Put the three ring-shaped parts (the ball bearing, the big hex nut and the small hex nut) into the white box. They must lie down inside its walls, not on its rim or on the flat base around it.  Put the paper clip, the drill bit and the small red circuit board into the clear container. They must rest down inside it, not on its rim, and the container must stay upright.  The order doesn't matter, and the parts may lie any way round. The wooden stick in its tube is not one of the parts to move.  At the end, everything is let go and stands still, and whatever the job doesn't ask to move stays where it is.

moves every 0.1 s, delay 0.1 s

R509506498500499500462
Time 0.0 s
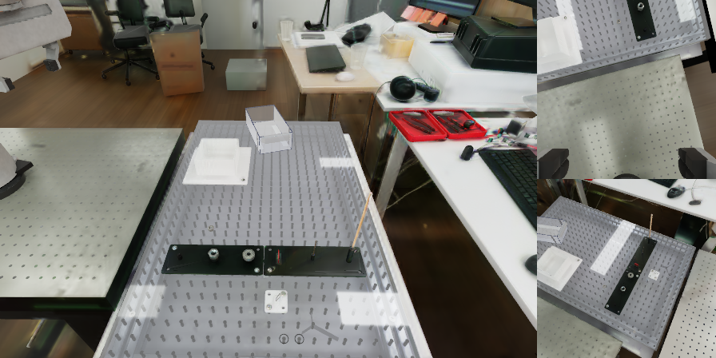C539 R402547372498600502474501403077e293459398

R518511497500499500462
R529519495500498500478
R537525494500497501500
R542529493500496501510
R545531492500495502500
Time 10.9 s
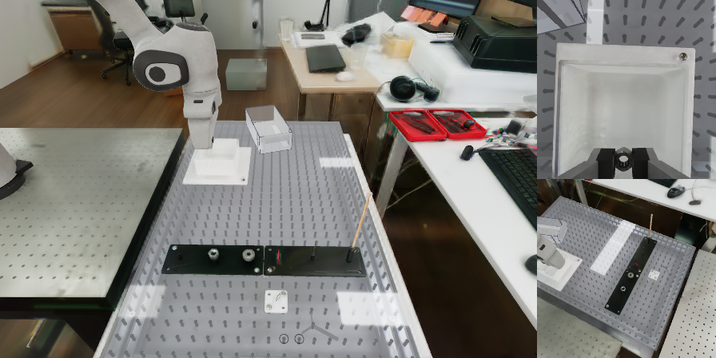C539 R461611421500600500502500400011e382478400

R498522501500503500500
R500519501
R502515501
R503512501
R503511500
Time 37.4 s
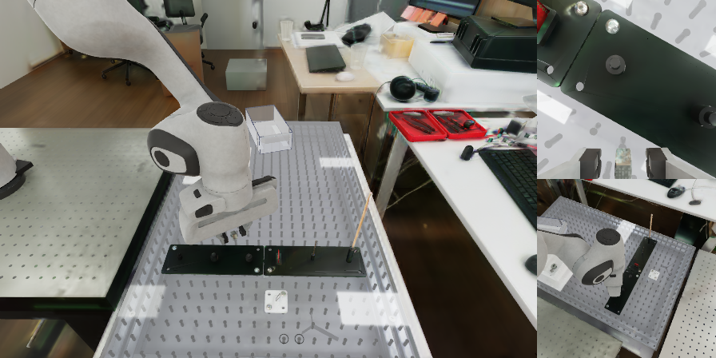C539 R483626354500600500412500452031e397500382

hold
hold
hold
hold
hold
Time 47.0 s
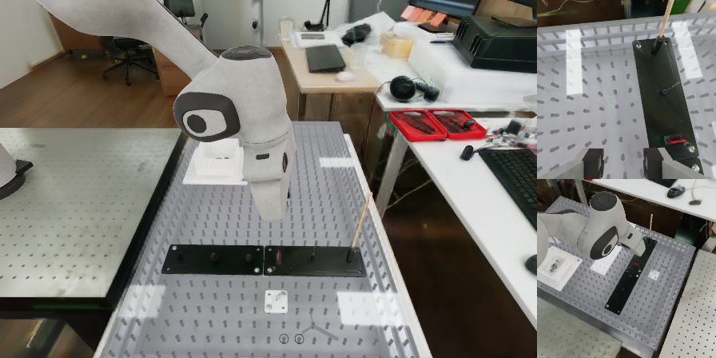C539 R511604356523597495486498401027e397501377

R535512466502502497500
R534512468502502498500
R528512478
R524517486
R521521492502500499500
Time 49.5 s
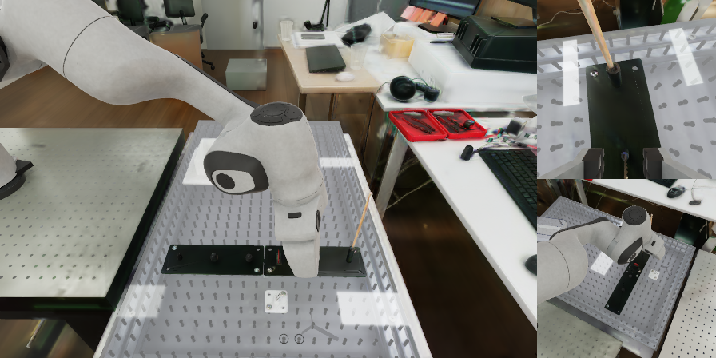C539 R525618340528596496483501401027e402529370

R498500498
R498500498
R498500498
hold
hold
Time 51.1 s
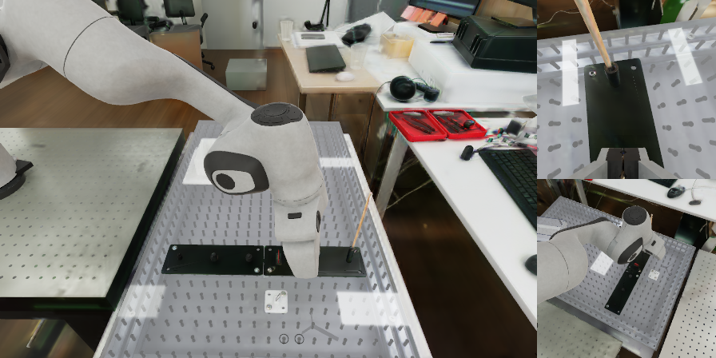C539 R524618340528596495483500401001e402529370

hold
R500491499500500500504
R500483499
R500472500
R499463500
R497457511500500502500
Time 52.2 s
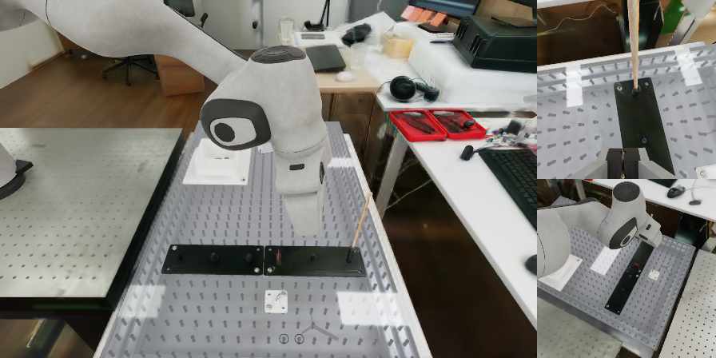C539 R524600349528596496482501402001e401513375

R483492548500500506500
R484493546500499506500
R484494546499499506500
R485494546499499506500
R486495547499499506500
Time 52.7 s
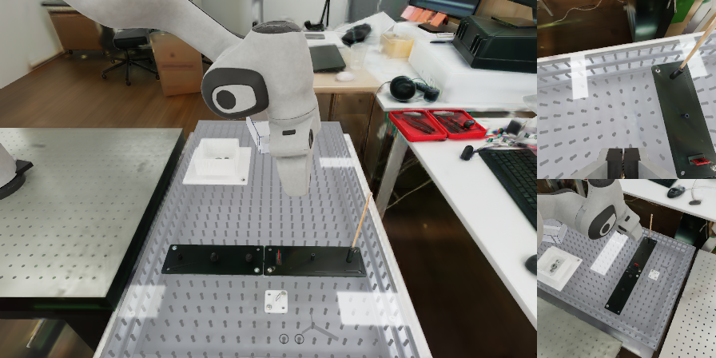C539 R520597368522597498482502402001e399505382

R486496547499499506500
R487497546499499506500
R487497546498499506500
R488498545498499505500
R489498546498499505500
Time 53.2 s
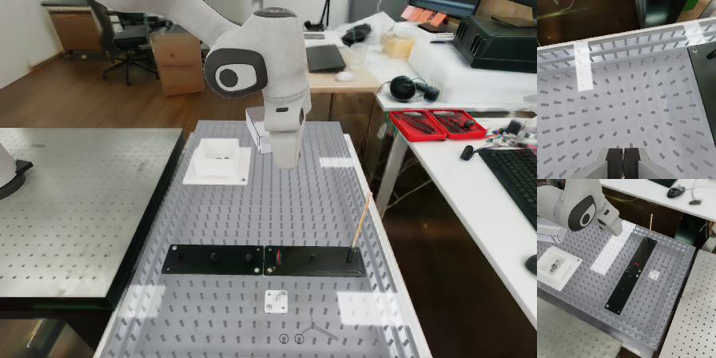C539 R516596386517599500482503402001e398500390

R489498546498499505500
R489498545497499505500
R489498545497499505500
R490498545497499505500
R490498545498499505500
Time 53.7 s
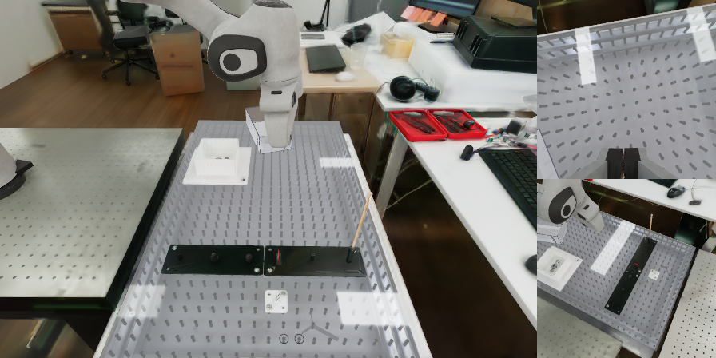C539 R512596404512599501481503402001e397498397

R491498545498499505500
R491498545498498505500
R492498546498498505500
R493499547498498504500
R495499548498499504500
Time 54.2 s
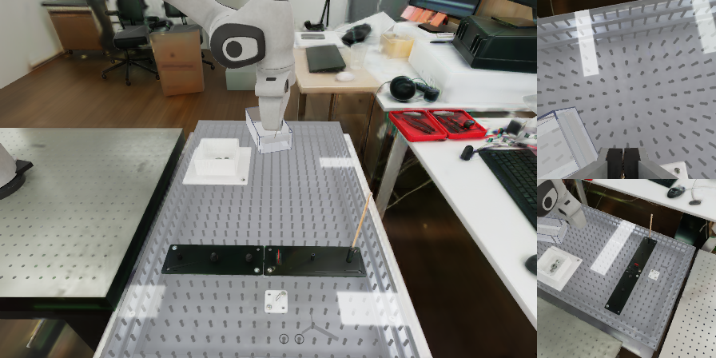C539 R507597422507600501481502402001e396498404

R496501549499499504500
R498502547499499504500
R502503534499499503500
R504506530
R505508526
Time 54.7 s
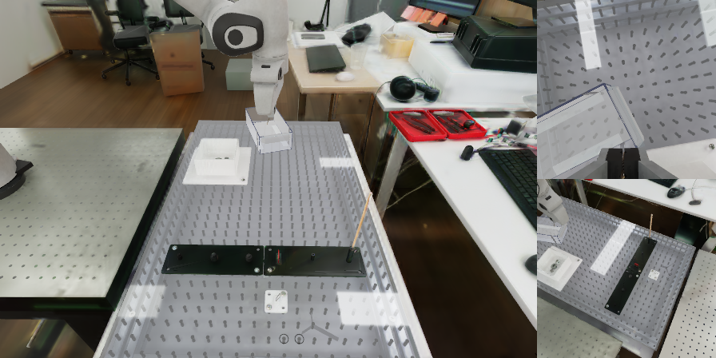C539 R503596438502600501481502402001e395498410

R505509525499499502500
R505509524
R506510521
R507510517
R508511514
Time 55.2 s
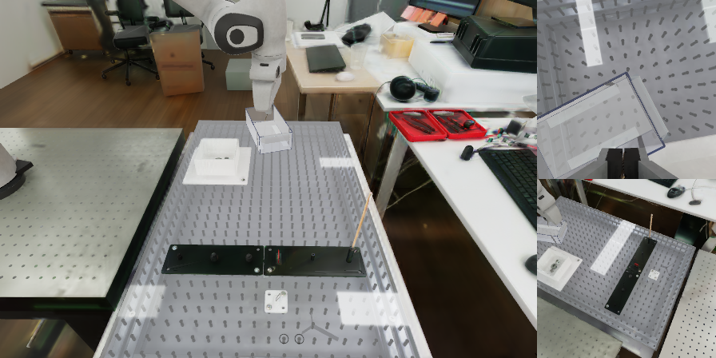C539 R501598446501600501481501402001e395500413

R508511512
R508510511499498501500
R507510512
R507509511
R508507509
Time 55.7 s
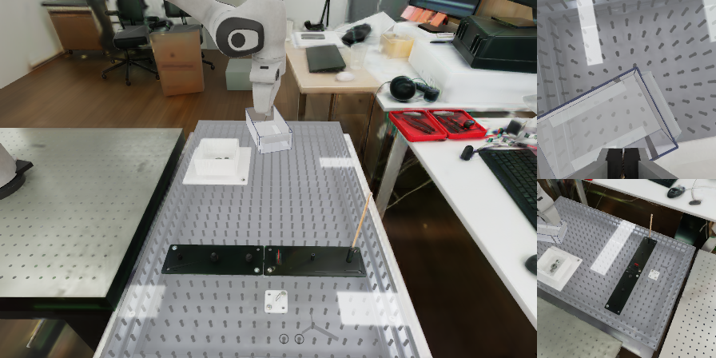C539 R501600448500600501481501402001e395502414

R508505507
R508504506
R508503505
R508503505
R508502505
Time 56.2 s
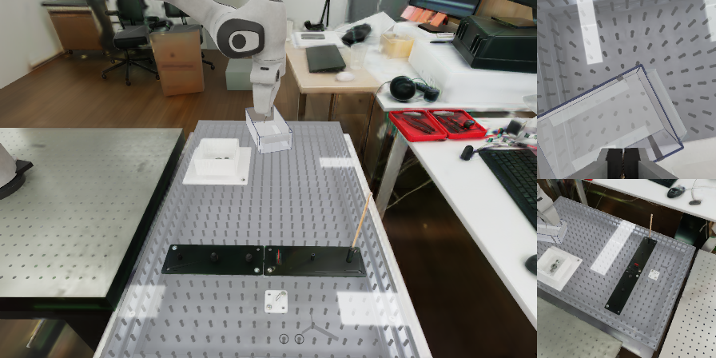C539 R500602449499600501482501402001e396504414

R509500503
R509496502
R507495500
R504495500
R500497500
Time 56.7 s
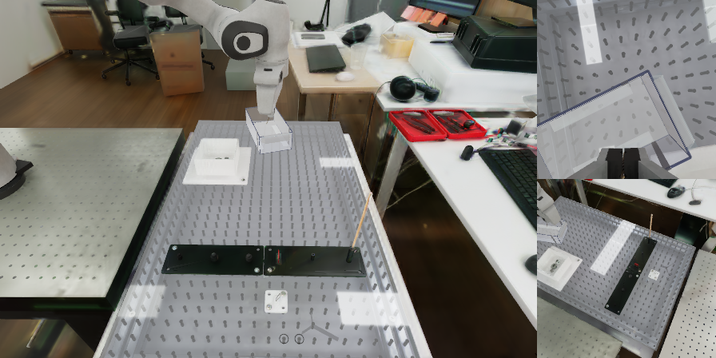C539 R503602450499600500483500402001e397507414

R498499501
R497500501
R497500500
R497500500
R498500499
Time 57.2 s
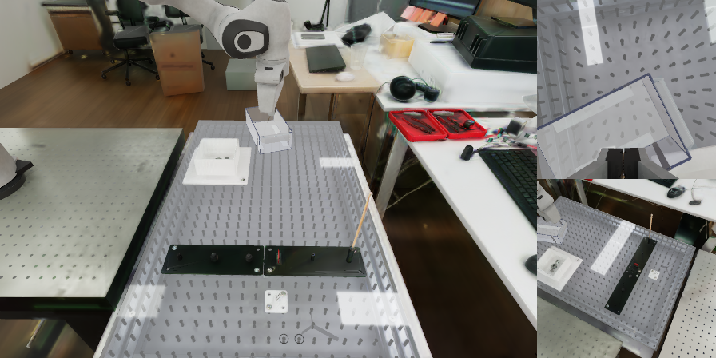C539 R503602450500600501483501402001e397507414

R498500499
R498500499
R498500499
R498500499
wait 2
R500498500
R500498500
R500509500
R500520500
R500532499
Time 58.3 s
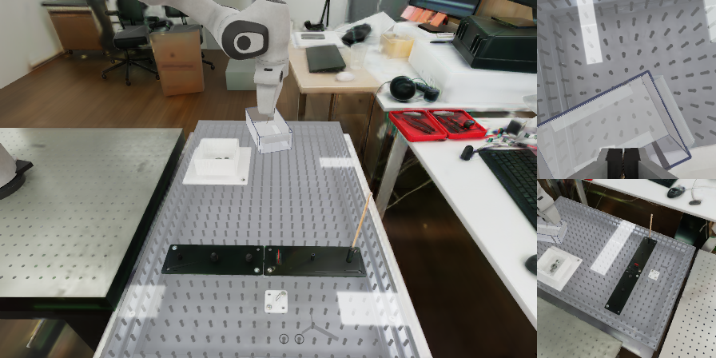C539 R502603450499600500483500402001e397507414

R502542500
R505541500
R506537501
R508524501500500498514
R510513502500500498513
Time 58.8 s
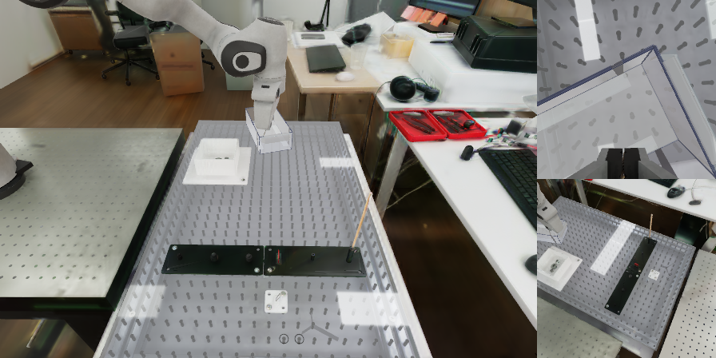C539 R500614450497600500483499402002e399512415

R512506502500500497510
R512504502500500497500
R511505502
R510506502
R508506502
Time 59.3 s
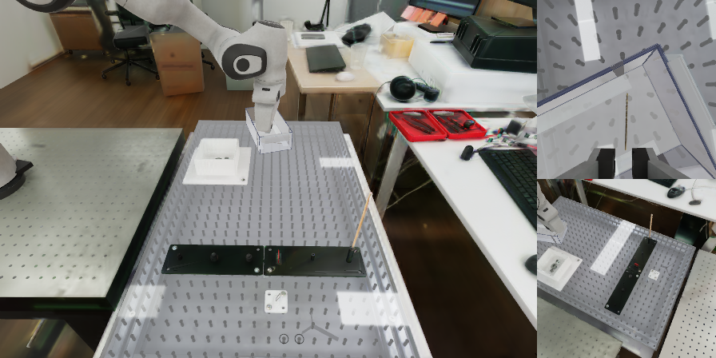C539 R501615450498600500483499401011e399513415

R506505502
R504492501
R502479501
R501468491
R499461480
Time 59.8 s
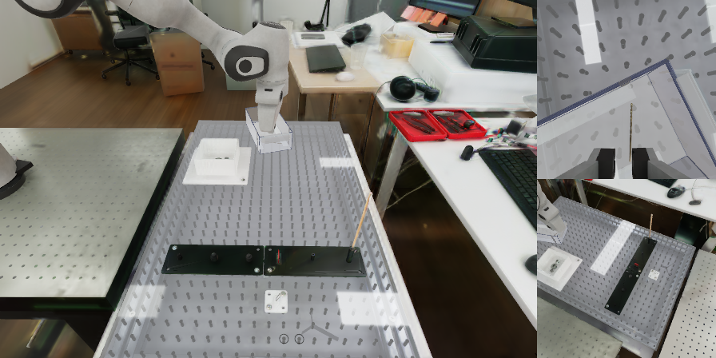C539 R504615450500600500483500401011e399515415

R495465466500499502530
R491472456500498503530
R486481449501498504517
R484486447501497505500
R484489448501497504500
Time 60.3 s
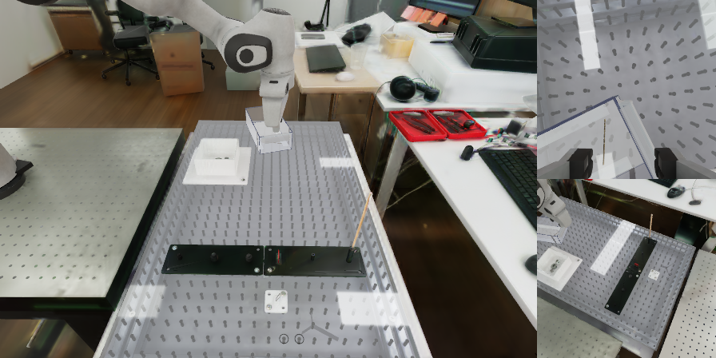C539 R507607439502600499483500401042e399510411

R484489451501497503500
R485490453501497503500
R485490454502497502500
R486490454502497502500
R486491454502497502500
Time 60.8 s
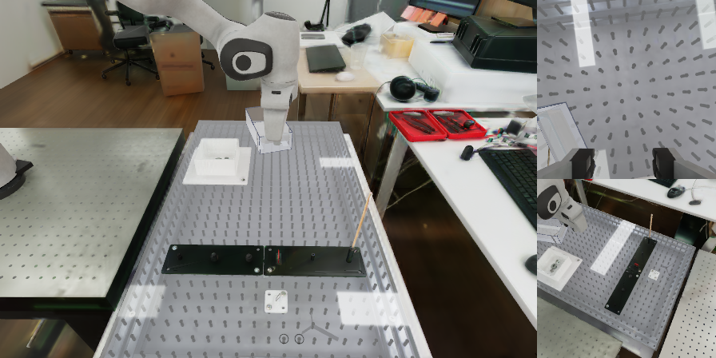C539 R507606420500600499485499401041e399506403

R486491454502497501500
R486492454502497501500
R486492455502497501500
R487493455502496501500
R487492455502496501500
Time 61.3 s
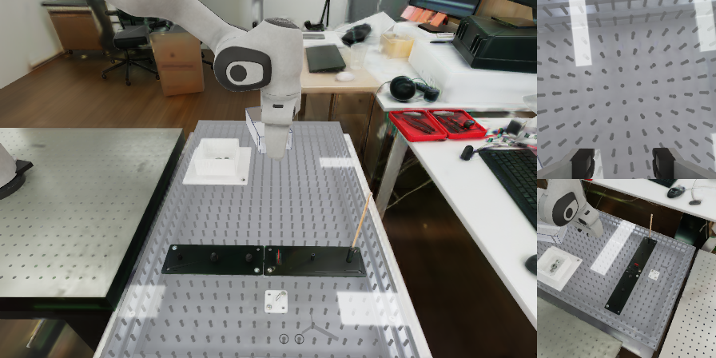C539 R508605402500600498488499401041e399504395

R487493456502497501500
R488493456502497501500
R488493456502497501500
R488493456502497501500
R489493456502497501500
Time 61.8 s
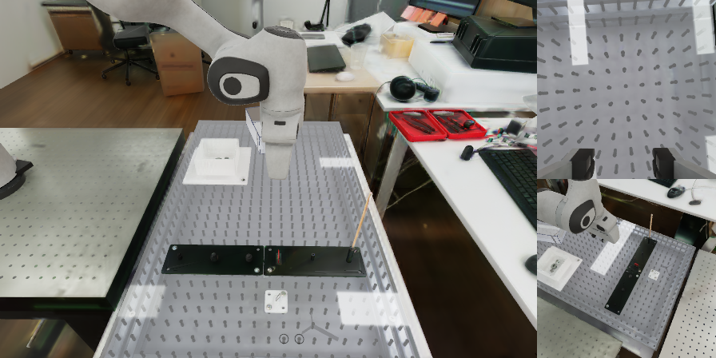C539 R508605384500600498491498400041e399503388

R490494457503497501500
R491495457503497501500
R493496457503497501500
R495498458503497501500
R496501458503497501500
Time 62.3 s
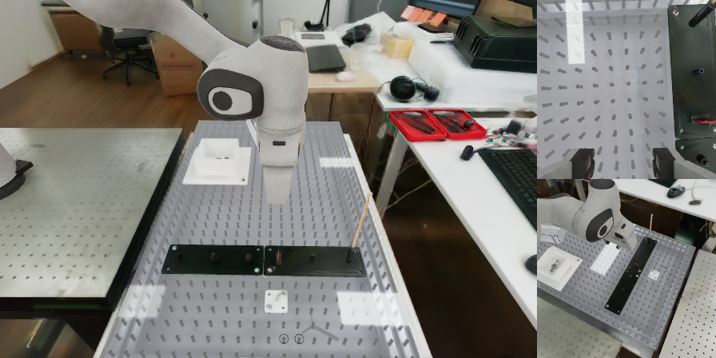C539 R507605366501600498494498400041e399504381

R497505458503497502500
R497508459503497502500
R497511459503497502500
R497516461503497502500
R497519464503497503500
